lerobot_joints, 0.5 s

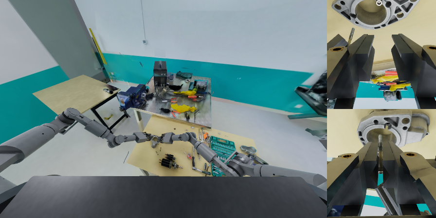R joints 120 -101 -101 -49 32 40 124, 547 54 98, 35 59 -73, -92 35 -15, 4. L joints 30 62 35 -89 22 38 60, 563 137 123, 48 -48 -74, 71 70 0, 20. Torso joints 88. Base. Camera 105 1 959, 71 1 -71, 0 -100 -1
{"right_j1.pos": 120.5, "right_j2.pos": -101.1, "right_j3.pos": -101.2, "right_j4.pos": -48.8, "right_j5.pos": 32.1, "right_j6.pos": 40.2, "right_j7.pos": 124.0, "right_grip.pos": 6, "left_j1.pos": 29.8, "left_j2.pos": 62.3, "left_j3.pos": 34.8, "left_j4.pos": -89.1, "left_j5.pos": 21.8, "left_j6.pos": 38.1, "left_j7.pos": 59.8, "left_grip.pos": 27, "t1.pos": 88.0, "forward.pos": 0.0, "left.pos": 0.0, "turn_left.pos": 0.0}

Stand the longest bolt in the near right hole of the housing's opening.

{"right_j1.pos": 120.6, "right_j2.pos": -102.3, "right_j3.pos": -98.3, "right_j4.pos": -47.6, "right_j5.pos": 32.3, "right_j6.pos": 41.1, "right_j7.pos": 133.7, "right_grip.pos": 0, "left_j1.pos": 29.8, "left_j2.pos": 62.3, "left_j3.pos": 34.8, "left_j4.pos": -89.1, "left_j5.pos": 21.8, "left_j6.pos": 38.1, "left_j7.pos": 59.8, "left_grip.pos": 30, "t1.pos": 88.0, "forward.pos": -0.1, "left.pos": 0.0, "turn_left.pos": 0.0}
